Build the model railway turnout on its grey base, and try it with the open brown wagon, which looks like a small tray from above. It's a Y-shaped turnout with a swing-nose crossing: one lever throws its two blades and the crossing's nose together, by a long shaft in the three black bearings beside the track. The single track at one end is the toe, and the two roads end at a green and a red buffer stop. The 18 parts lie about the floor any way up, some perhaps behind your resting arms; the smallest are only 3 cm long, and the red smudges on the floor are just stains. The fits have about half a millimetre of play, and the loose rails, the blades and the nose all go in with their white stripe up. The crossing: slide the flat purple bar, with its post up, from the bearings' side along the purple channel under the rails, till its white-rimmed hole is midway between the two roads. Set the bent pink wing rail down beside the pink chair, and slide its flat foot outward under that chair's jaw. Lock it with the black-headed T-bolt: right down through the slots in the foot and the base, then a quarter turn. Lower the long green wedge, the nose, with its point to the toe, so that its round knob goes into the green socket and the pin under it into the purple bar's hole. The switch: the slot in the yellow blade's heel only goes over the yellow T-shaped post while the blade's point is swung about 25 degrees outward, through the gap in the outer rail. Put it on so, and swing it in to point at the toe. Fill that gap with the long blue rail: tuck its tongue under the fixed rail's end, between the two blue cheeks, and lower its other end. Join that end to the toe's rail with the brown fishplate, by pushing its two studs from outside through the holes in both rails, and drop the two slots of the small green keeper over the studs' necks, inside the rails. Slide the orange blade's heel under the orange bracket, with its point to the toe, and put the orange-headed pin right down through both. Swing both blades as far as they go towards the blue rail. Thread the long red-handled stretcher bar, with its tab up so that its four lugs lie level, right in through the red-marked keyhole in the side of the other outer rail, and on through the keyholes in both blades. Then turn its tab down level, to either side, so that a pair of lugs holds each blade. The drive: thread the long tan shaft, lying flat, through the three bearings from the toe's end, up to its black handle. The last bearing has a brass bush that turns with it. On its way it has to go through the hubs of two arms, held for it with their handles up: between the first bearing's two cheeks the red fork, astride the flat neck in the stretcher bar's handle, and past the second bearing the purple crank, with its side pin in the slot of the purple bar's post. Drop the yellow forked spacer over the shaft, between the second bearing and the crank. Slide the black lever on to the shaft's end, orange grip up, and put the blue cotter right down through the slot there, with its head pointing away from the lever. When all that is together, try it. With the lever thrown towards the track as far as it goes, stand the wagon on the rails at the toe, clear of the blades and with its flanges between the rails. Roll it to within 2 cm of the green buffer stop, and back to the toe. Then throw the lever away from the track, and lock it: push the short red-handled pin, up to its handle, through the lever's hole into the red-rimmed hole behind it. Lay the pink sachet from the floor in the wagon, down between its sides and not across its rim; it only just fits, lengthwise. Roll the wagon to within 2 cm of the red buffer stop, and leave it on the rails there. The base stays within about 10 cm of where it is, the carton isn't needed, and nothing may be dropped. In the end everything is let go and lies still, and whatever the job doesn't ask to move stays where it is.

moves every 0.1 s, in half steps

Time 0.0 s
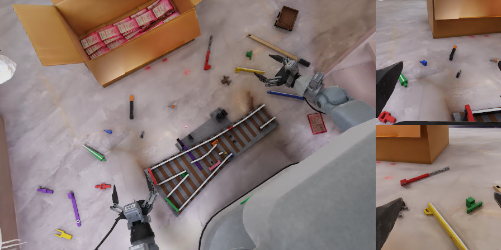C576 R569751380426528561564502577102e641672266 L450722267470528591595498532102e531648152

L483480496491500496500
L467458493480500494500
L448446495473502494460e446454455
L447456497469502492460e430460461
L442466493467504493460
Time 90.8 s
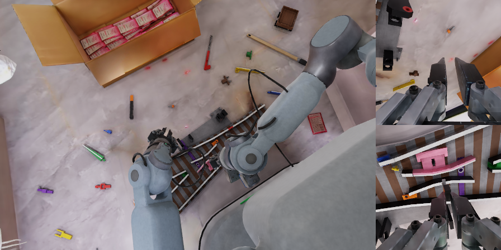C576 R518751284477596512416486448007e594652340 L480726307506582556414475546013e488664175

R504538501504492501493
R513542499506492499493
R508534503506492499493e509516487
R507526500503494499493e510514488
R506522502503498499493
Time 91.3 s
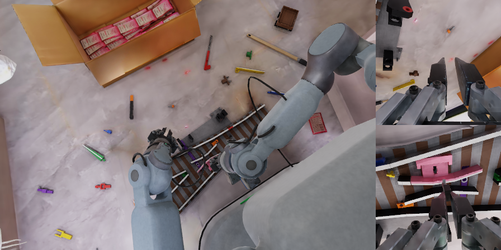C576 R519758283475596513419487442007e594655337 L480726307506582556414475546013e488664175

R508520505503498499493
R508520503503496499493
R505518503
R506518502503496499493
R503512502
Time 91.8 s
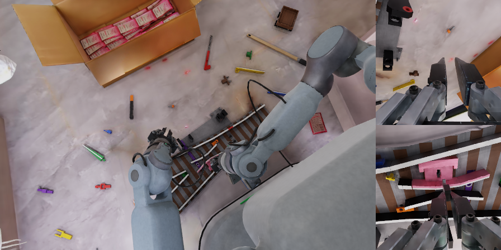C576 R519761283474596514421488440007e594656336 L480726307506582556414475546013e488664175

R504508501e510508492
R503504502e512508493
R507504504
R505504508
R503502507
R505502508
R503502507
R503502507
R504502505
R504502505
R504502505
R504502505
R504502505
R504502505
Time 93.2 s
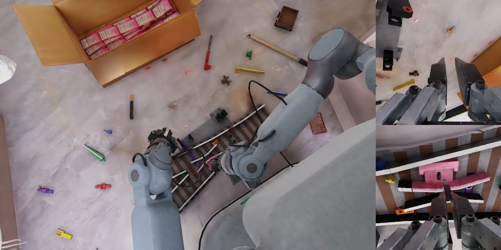C576 R519762283474596514422488439007e595657336 L480726307506582556414475546013e488664175

R502502504
hold
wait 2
R503506502
R504512501
R506512499501500498494
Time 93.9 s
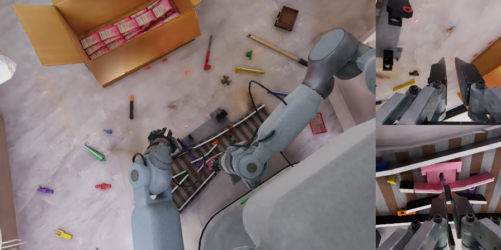C576 R520763283475596515421489439007e595657335 L480726307506582556414475546013e488664175

R506512499
R499512497
R499508497e508510491
R499502497e508508491
hold
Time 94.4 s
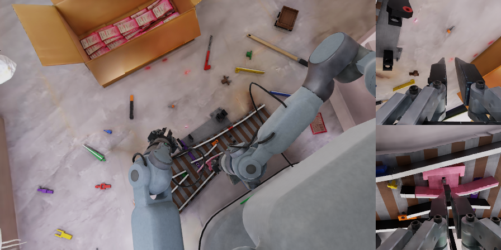C576 R520765283475596515421489439007e596658334 L480726307506582556414475546013e488664175

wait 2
R501500498
R499500497499500497494
hold
R496500499
hold
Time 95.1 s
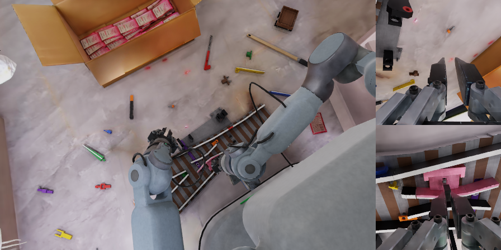C576 R521765283476596515421490439007e596659333 L480726307506582556414475546013e488664175

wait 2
R498502499
hold
R498502499
Re511508490
R499502497e511510490
R503504499
R502504504
R502504504
R502504504
R502504504
R502504504
R502502504
R502502504
R502504504
R502504504
R502502504
R501502503
R501504503
R502504504
R502502504
R502502504501502498494
R503502507504502498494
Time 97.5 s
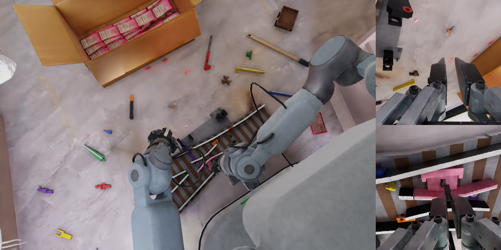C576 R520766283477596515421490439007e597660332 L480726307506582556414475546012e488664175

R503502507
hold
hold
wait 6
Re509504497
Re509504497
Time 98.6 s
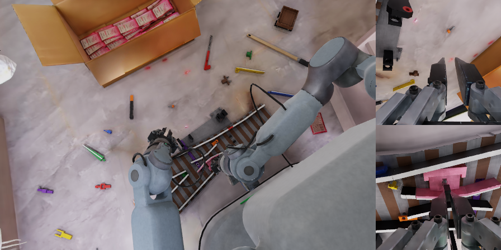C576 R520766283477596517421492439007e597660332 L480726307506582556414475546012e488664175

hold
hold
R501500503
hold
R500502500
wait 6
R500502500
hold
R501502498498500499494
R499502497
hold
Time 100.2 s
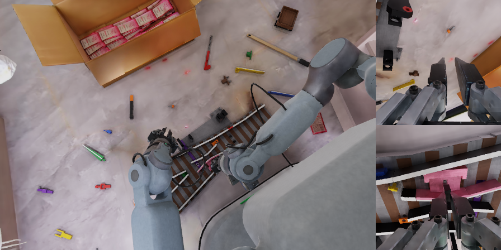C576 R521767283478596516421491440007e598661331 L480726307506582556414475546012e488664175

R498502499
hold
R500502500
R501502498e510506492
Re510508492
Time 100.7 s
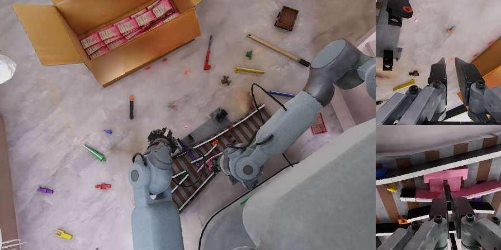C576 R521767283477596516421491440007e598661331 L480726307506582556414475546012e488664175

R501502498
hold
R500502500
R498502499
R498502499
R498502499
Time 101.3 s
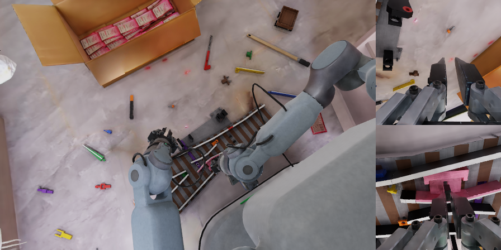C576 R521768283478596516421491440007e599662330 L480726307506582556414475546012e488664175

R498506499
R499508497
R501510498e508508488
R501510498e509510489
R501506498
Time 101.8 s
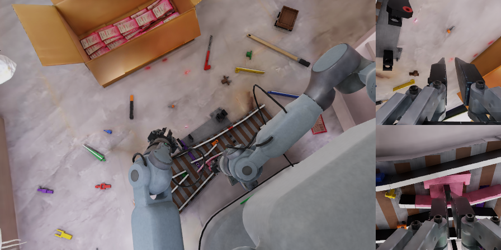C576 R521769283478596516421491440007e600663329 L480726307506582556414475546012e488664175

hold
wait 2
R500502500498486499494
R498502499498470499494
R498502499500464500494
R498502499500464500494
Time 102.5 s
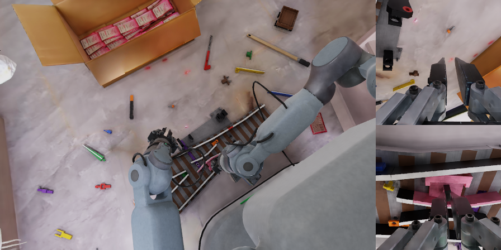C576 R520770283476596511434492425006e599660332 L480726307506582556414475546012e488664175

R498502499500464500494
R500502500500464500494e500482519
R500502500500462500494e500484519
R501500498499464502494
R501500498499464502494
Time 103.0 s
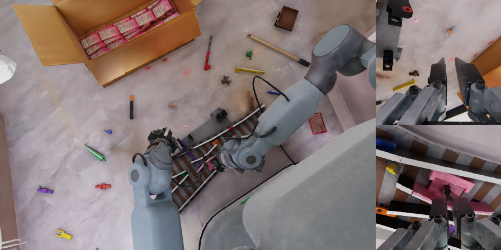C576 R520770283473596502462491408006e597655338 L480726307506582556414475546012e488664175

R501502498500464500494
R501502498501464498494
R501500498501464498494
R501500498500464500494
R501502498500464500494e486480515
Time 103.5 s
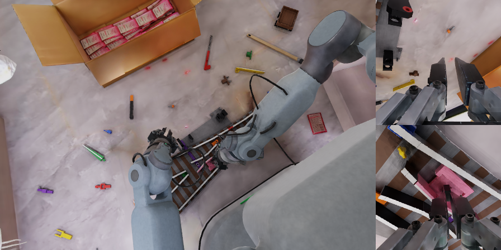C576 R520769282474596494493492401006e592648343 L480726307506582556414475546012e488664175

R501502498500464500494e482480512
R501500498500464500494
R502500497500464500494
R502502497501464498494
R502502497501462498494
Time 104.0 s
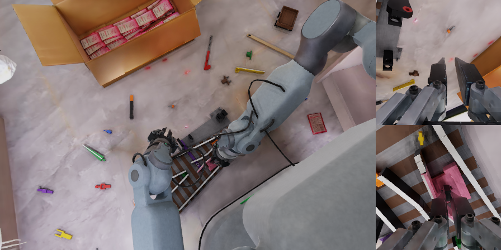C576 R520769282478596486525492404006e585642346 L480726307506582556414475546012e488664175

R502500497500462500494
R504500498500464500494
R504502498500464500494
R504502498500462500494
R504500498501464498494
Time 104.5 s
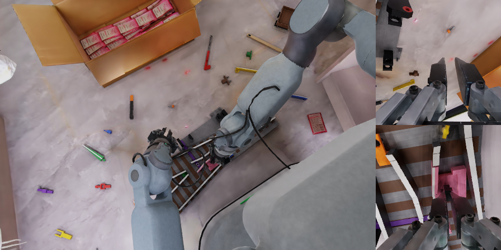C576 R520769282483596480555492417006e576635348 L480726307506582556414475546012e488664175

R504500498501478498494
R502502497500492500494
Re506504499
hold
hold
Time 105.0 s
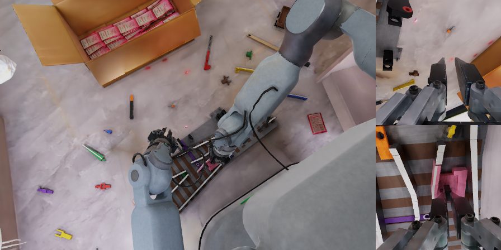C576 R521770281484596479560492421006e573633348 L480726307506582556414475546012e488664175

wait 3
R501500498
R501500498500500500514
hold
hold
R500500500500500500494
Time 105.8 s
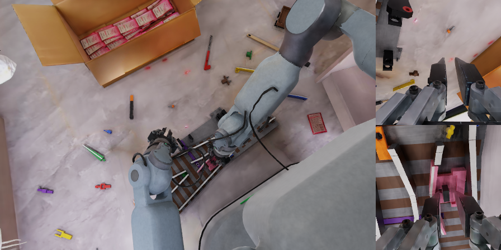C576 R521770281485596479560492421018e573633347 L480726307506582556414475546012e488664175

R500500500500500500491
R500500500500500500493
hold
hold
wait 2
R502480504
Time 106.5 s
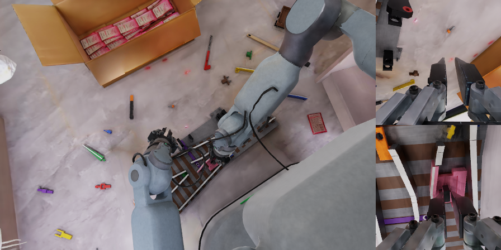C576 R521769282485597479560492420010e573633348 L480726307506582556414475546012e488664175

R506462509
R503450509
R503448507
R501466503
R498486499
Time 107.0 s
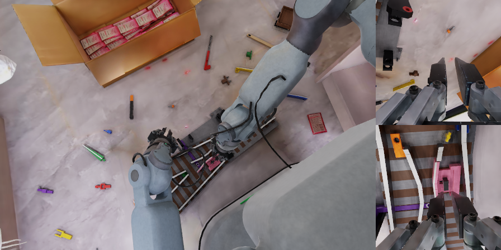C576 R522760284485597479560492420010e576627352 L480726307506582556414475546012e488664175

R499496497
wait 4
R496502509497502512500
R495504516493504522500
R507510519492504519500
R507506504495500511500
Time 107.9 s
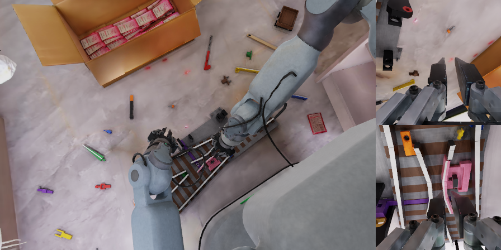C576 R521761287472593476559497420010e583627354 L480726307506582556414475546012e488664175

R504506505495500511490
R500504507494502517490e546514503
R507510514494504517495e550516504
R505510510493504515500
R501506506497500508500
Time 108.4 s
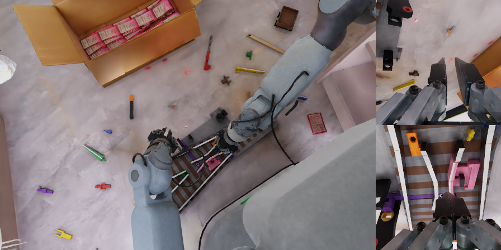C576 R520761289459587472558501419000e591629355 L480726307506582556414475546012e488664175

R505506503
hold
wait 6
R497514498
R495526497
R496534495
